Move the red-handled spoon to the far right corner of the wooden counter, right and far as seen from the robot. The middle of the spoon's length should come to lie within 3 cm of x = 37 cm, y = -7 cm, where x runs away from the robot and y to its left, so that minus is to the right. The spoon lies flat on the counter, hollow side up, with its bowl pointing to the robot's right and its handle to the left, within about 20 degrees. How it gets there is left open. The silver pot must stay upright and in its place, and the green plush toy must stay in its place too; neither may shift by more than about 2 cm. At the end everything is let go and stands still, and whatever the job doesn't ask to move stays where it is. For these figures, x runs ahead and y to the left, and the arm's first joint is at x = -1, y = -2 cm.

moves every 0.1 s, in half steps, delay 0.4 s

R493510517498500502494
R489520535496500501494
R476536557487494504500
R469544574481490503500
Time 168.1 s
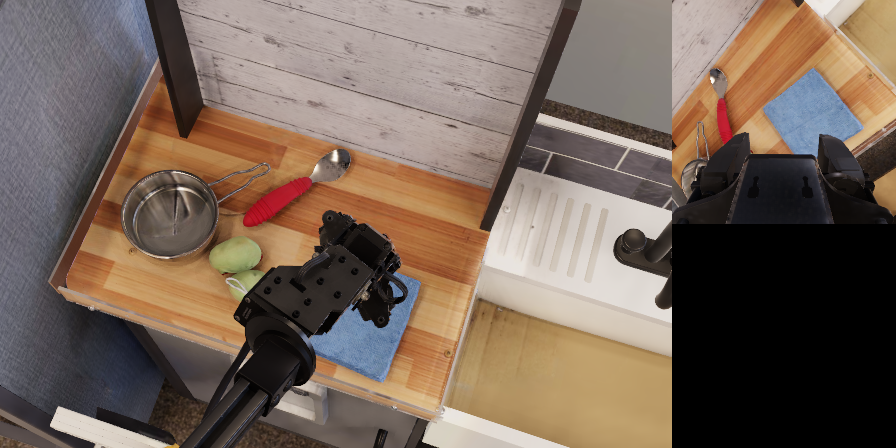C566 R505682319510592537456470585052

R462556585473488506500
R457562587465484507500
R457568589462484509500
R457570587467486507500
R463570577475490503500
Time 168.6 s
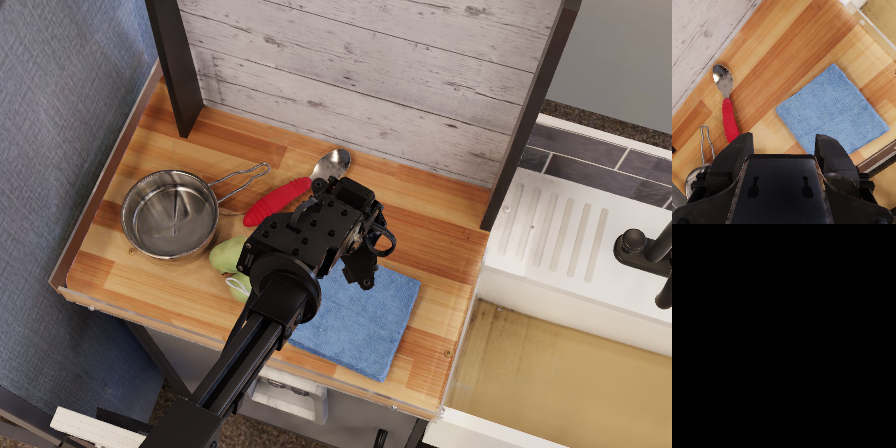C566 R501688329506596528457477587046

R469570564484492502500
R478562541492496501500
R485556522
R492532511
R495512509
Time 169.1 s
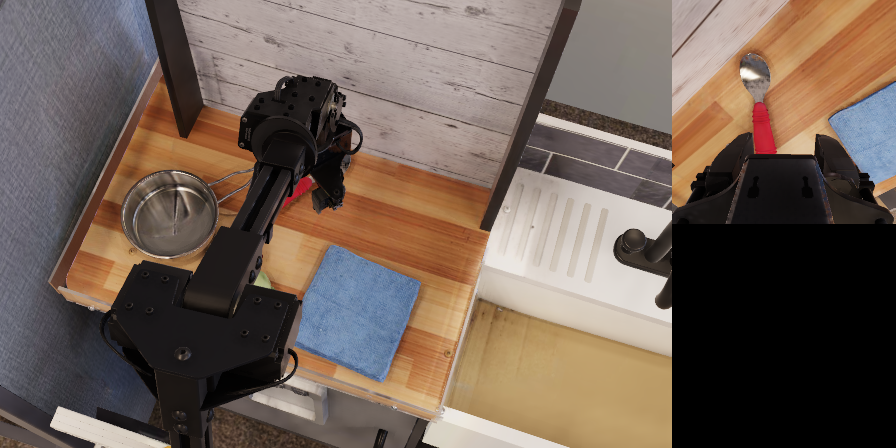C566 R493702349498600502449497586046

R497502510
R497502510
R497502510
R497502510
R495502507
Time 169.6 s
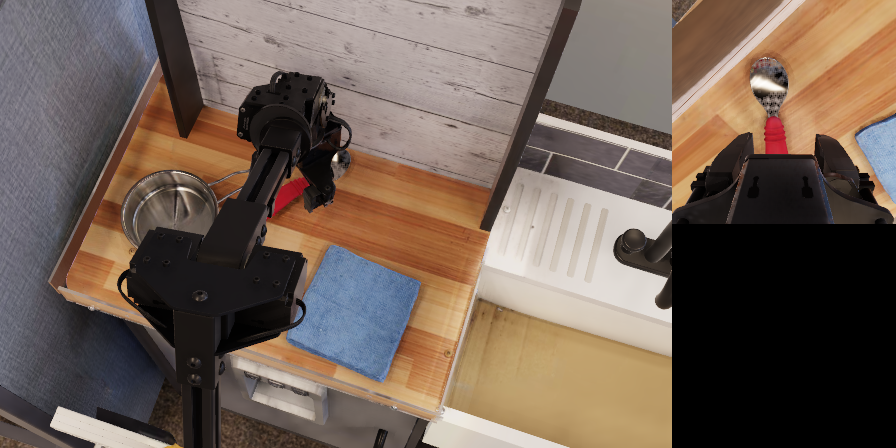C566 R491710351497600497448501586046

R495502507
R497504510
R497504510
R495502507
R495504507
R497504510
R493512507
R491522507
R491526505
R491530505
R495526505
R496524501
R494516501500498498460
R495508503500498498460
R495508503502500500468
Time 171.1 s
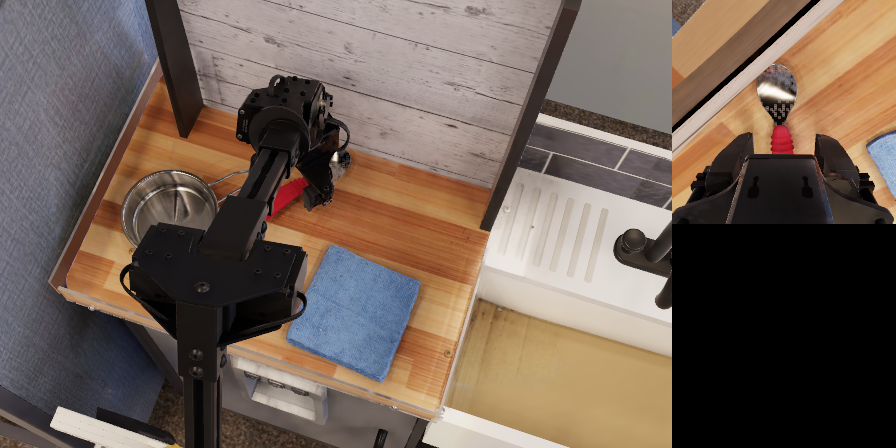C566 R491714353497600500448499585046

R495508503502500500482
R495506503500500498482
R495506503500500498482
R495508503
R495508503
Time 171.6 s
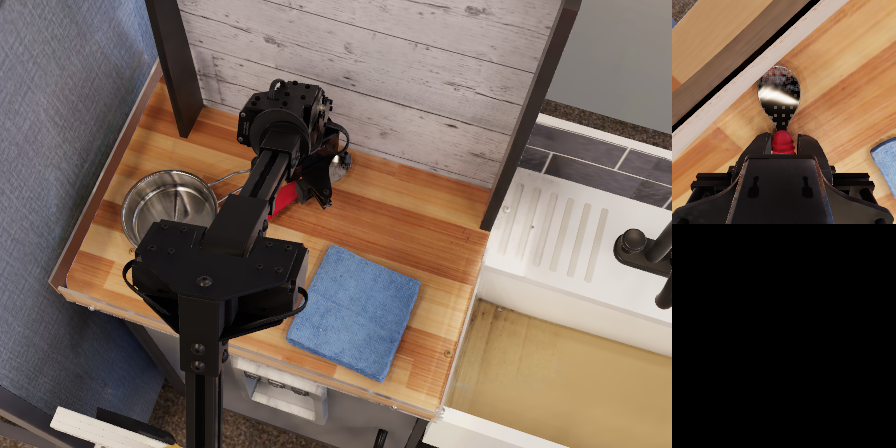C566 R491715353497600499448499585019

R495508503
R496508501
R496508501
R495506503
R495506503
R496506501
R496506501
R495506503
R495506503
R496506501
R496506501
R497490508502502500490
R499476510502506500490
R520460503500528498490
R539448495500548498490
R557458486504562499490
R572470480507570497490
R581486473502576498490
R579500471500576498490
R586516466500564498490
R590526462502554498490
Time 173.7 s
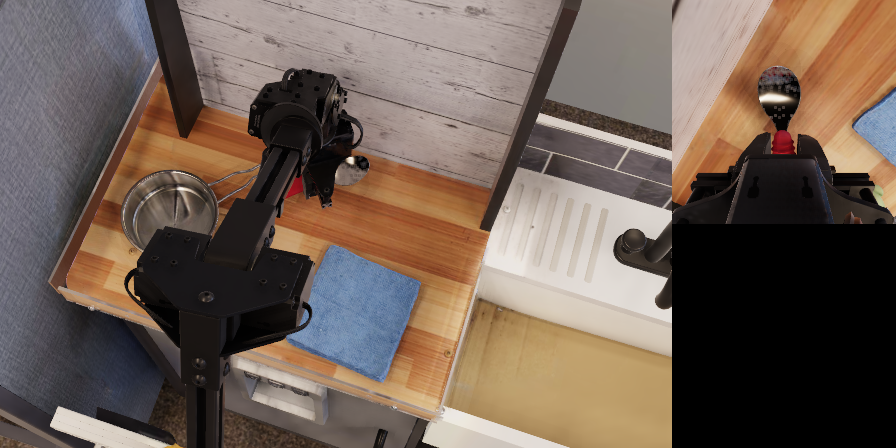C566 R497708351497600499486500599019

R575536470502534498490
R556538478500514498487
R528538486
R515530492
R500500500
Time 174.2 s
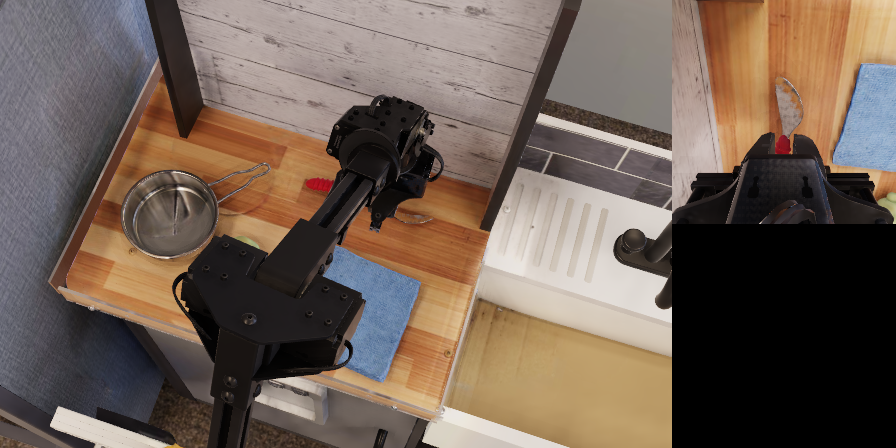C566 R513709345498600502533499594007

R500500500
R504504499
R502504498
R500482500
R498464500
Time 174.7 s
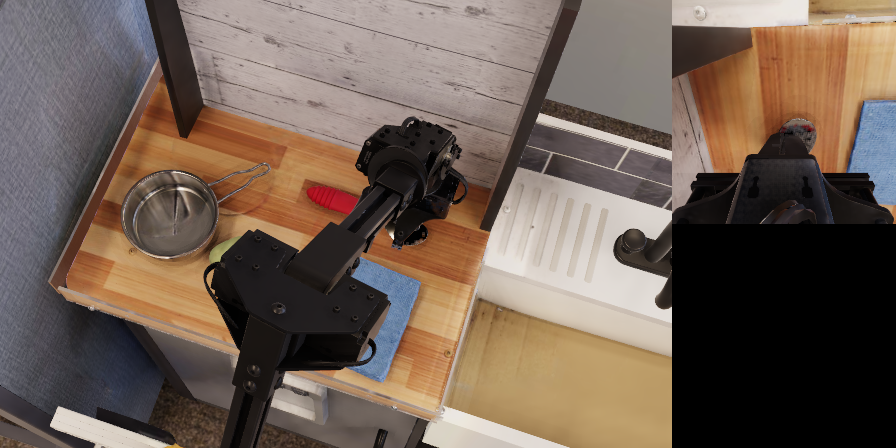C566 R517715344498600501537500593000

R475454507500502500540
R456446514501504496540
R439472520503504496534
R424502523501500496514
R441524516
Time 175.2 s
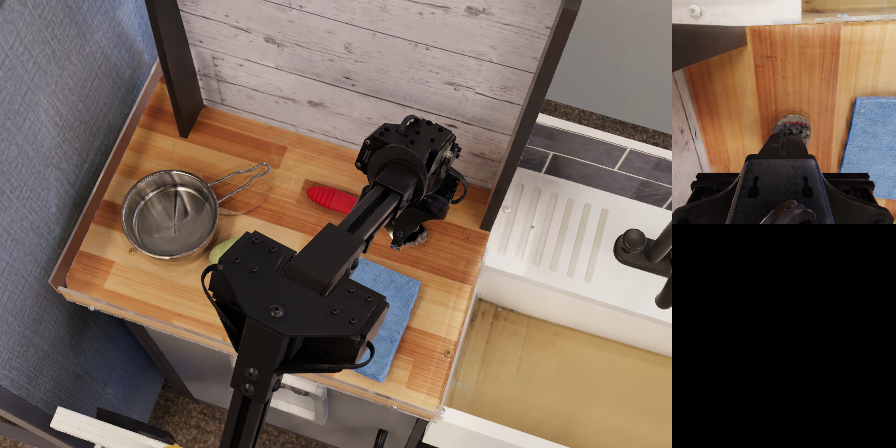C566 R517711343497600500539502592010

R466534511
R489522505
R498512500
R498504502
R500504502
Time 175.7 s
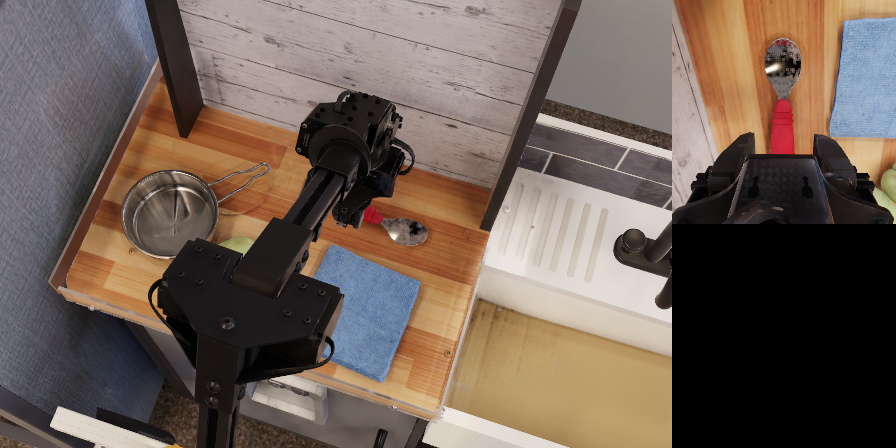C566 R504708347499600501541500591044

R499502504
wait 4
R497510506
R495516507
R497522506
R499522504500502500500
R500518502
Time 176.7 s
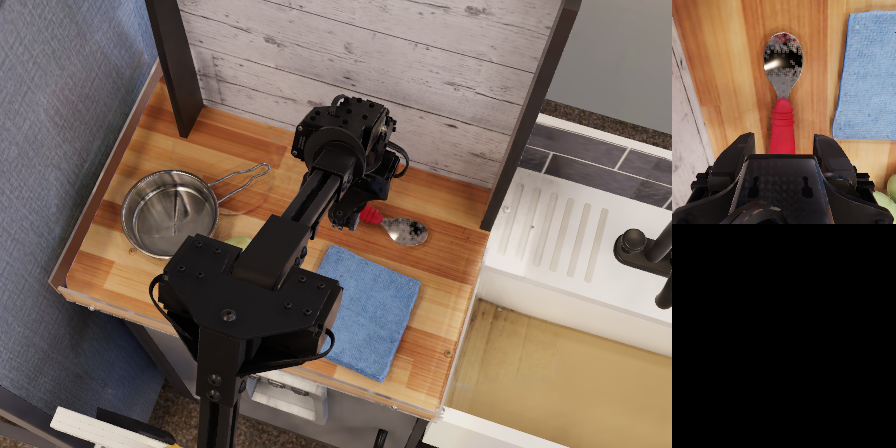C566 R504711347499600500541500591044

R500516502
R500510502502500500460
R500504500502500500460
R500500502500500500470
R500498502500500500478
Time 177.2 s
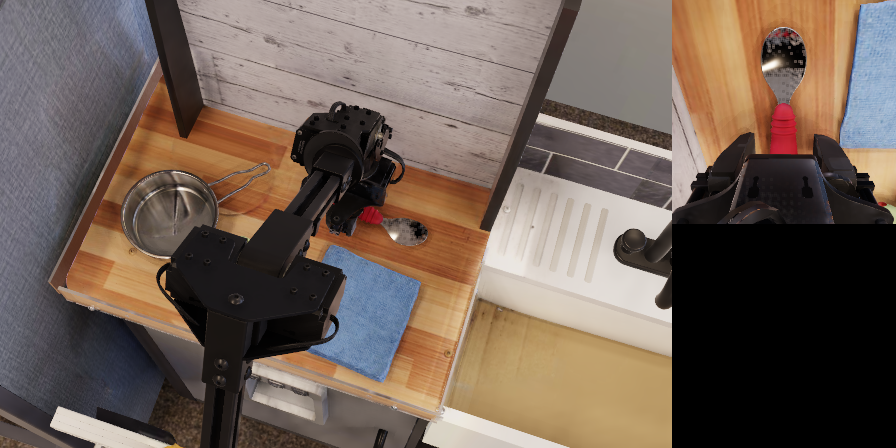C566 R503716347499600500542501591044

R500498502500500500479
R498500500500500500479
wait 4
R504484501
R510468501500496500490
R536468491500490500490
R561470480502484500490
R563494485502490500490
R562518489502498500490
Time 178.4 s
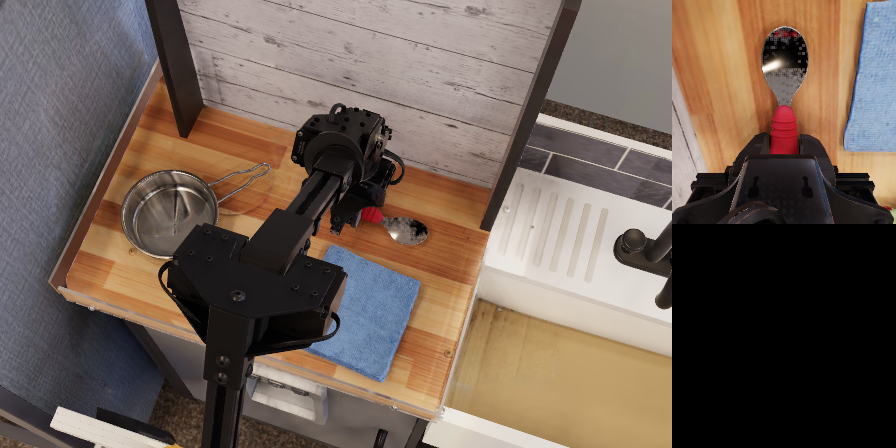C566 R503716347499600499542501591022

R537526495
R519526497
R512514498
R510502499
R510502499
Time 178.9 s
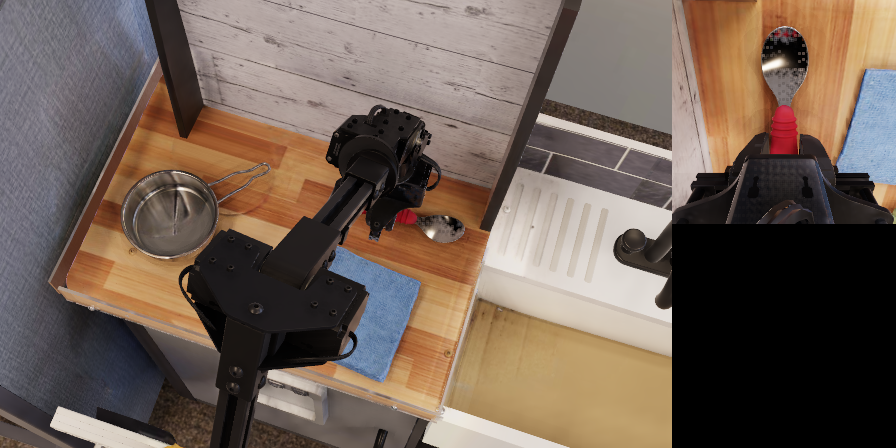C566 R512714345498600500531501595022

R510502499
R510500499
R510500499
R510500499
R510500499
R510500499
R510500499
R510500499
R510500499
R510500499
R510500499500502498530
R510500499500502498530
R510500499502502500524
R508498499502502500505
R510488503
R511478506
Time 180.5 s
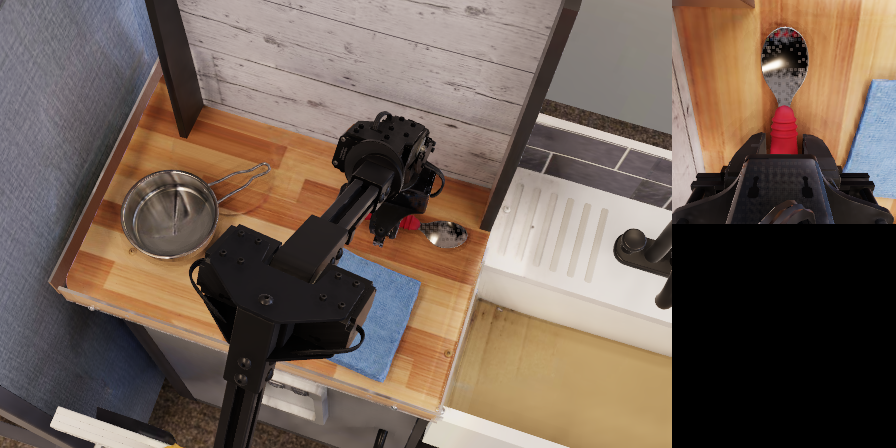C566 R512716345499600499531501595036

R512460504
R508446499
R504434488
R499426478
R496442471
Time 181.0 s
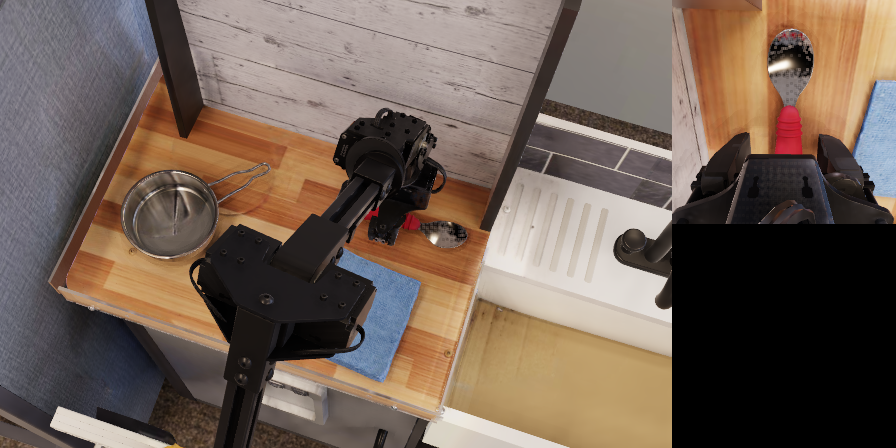C566 R513715345499600499531501595051

R495460465
R500482474
R506492487
R507498493
R507498493
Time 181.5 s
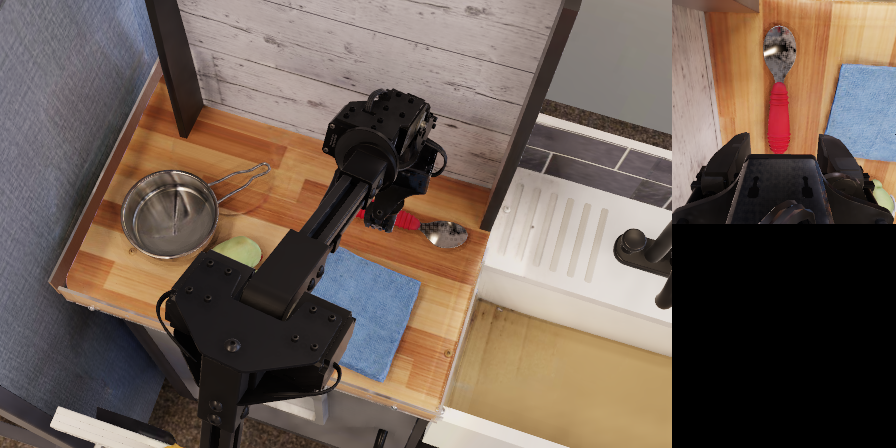C566 R511701342499600501531499595051

R507498493
R507498493
R507498493
R507498493
R507500495
R503500496
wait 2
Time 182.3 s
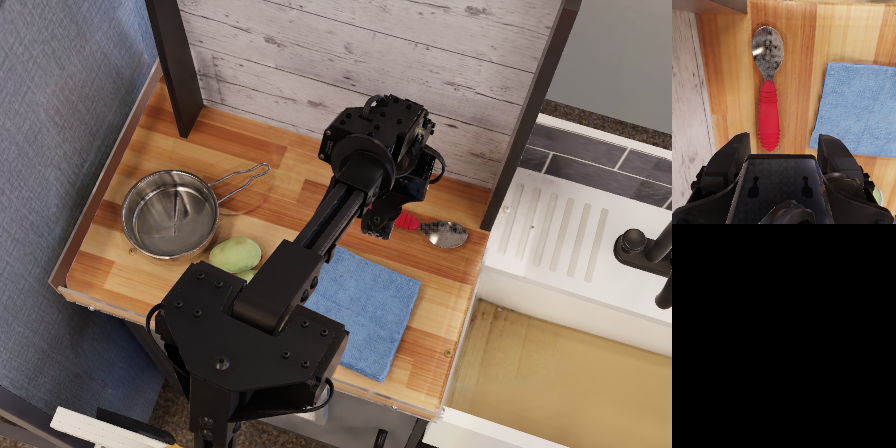C566 R511700341499600501531500595051

hold
hold
hold
hold
hold
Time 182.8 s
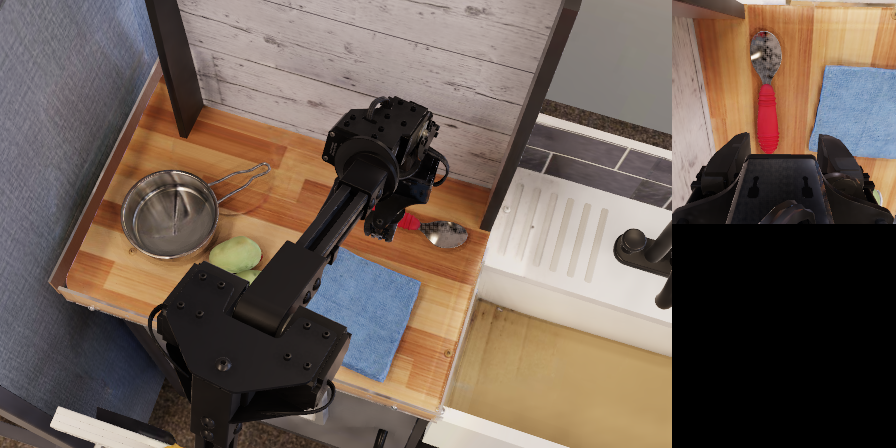C566 R512700341499600501532500595051

hold
hold
hold
hold
hold
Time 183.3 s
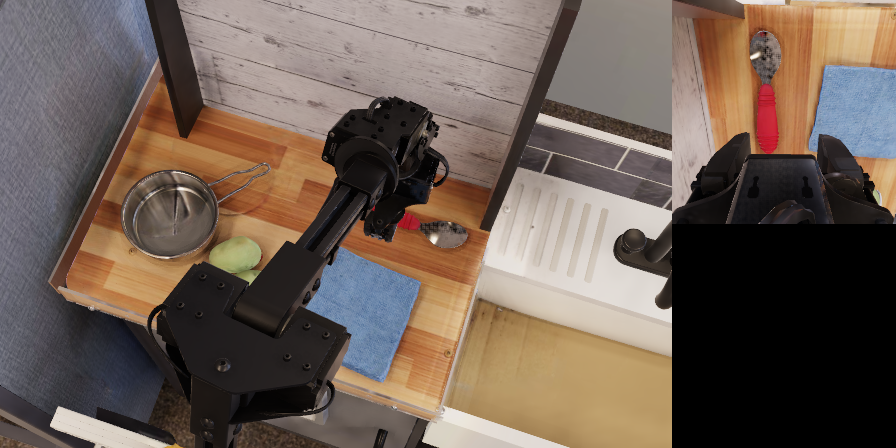C566 R511700340499600501532500595051

hold
hold
hold
hold
hold
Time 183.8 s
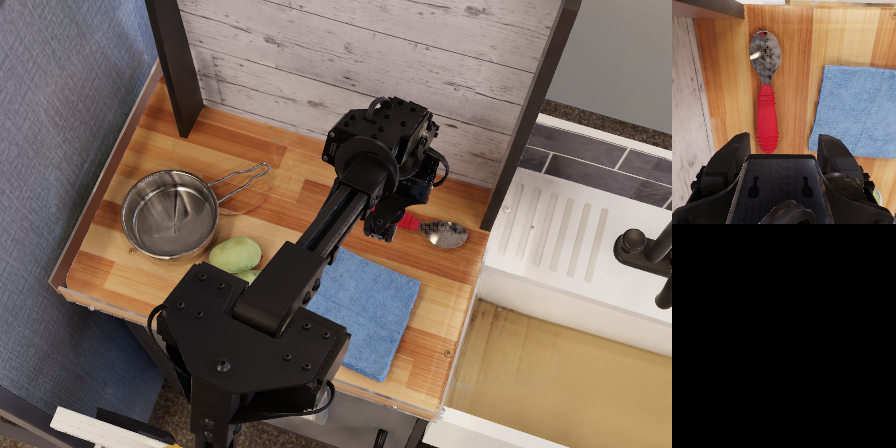C566 R511700340499600501532500595051

done
